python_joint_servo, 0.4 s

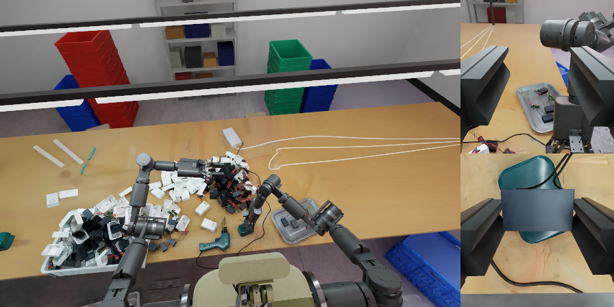R joints -33 91 45 -64 46 99 -40, 453 -67 77, 1 21 -98, 100 -9 -1, 47. L joints -157 -92 102 -49 -92 88 63, 556 52 445, -9 -99 -14, -100 9 3, 43. Camera -98 48 1245, 69 -4 -73, -9 -100 -3
right.servo_j([-0.571, 1.594, 0.788, -1.119, 0.810, 1.727, -0.698])
right.gripper.move(0.047)
left.servo_j([-2.735, -1.606, 1.785, -0.849, -1.598, 1.532, 1.107])
left.gripper.move(0.043)

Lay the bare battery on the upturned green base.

right.servo_j([-0.599, 1.597, 0.770, -1.100, 0.790, 1.684, -0.718])
right.gripper.move(0.003)
left.servo_j([-2.728, -1.609, 1.787, -0.862, -1.596, 1.529, 1.097])
left.gripper.move(0.044)
